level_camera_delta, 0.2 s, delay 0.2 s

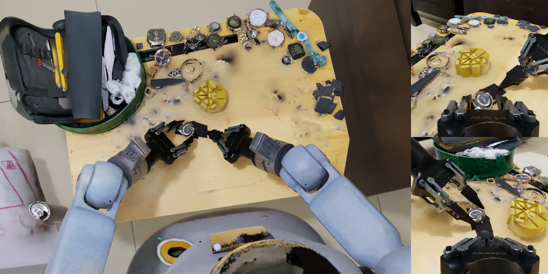R 2 1331 243, -68 63 36, 47 0 88, 0. L -43 1326 250, 57 64 51, 67 0 -75, 44. Camera 1341, 0 99 17, 100 0 0

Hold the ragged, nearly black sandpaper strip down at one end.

R502502498499500499500 L491506500500499501478
